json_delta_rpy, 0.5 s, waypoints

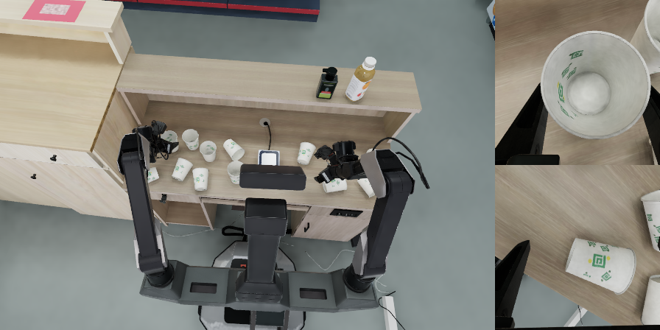R 373 -272 128, 44 13 -89, 58 -79 17, 106. L 525 396 77, 70 -27 -66, -35 -94 2, 66. Camera -142 45 1158, 46 0 -89, 2 -100 1

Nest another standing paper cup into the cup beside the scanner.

{"left": {"position": {"x": -48.7, "y": -54.2, "z": 75.2}, "rotation": {"roll": 1.6, "pitch": -0.4, "yaw": -5.4}, "grip": 0.52}}
